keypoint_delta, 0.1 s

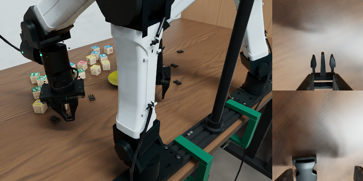R 65 428 598, 10 100 0, 99 -10 -13, 50. L -174 388 447, 3 100 -3, 97 -3 23, 18. Camera 456, 0 56 83, 100 0 0

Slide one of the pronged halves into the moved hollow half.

R504456506475496494486507505 L529492509474501503508499511
